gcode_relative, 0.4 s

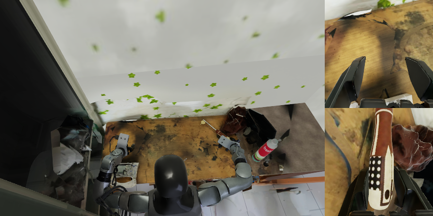R 333 -391 36, 69 -13 -71, 54 -56 63, 30. L 326 207 136, 69 -25 -68, -34 -94 0, 57. Camera -133 46 1145, 56 -4 -83, -9 -100 -1

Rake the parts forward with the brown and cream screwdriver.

T1 G91 G1 X-14.2 Y12.1 Z0.2 A0.1 B-0.2 C9.3 S0.0
T2 G91 G1 X0.0 Y0.0 Z0.0 A0.0 B0.0 C0.0 S57.1
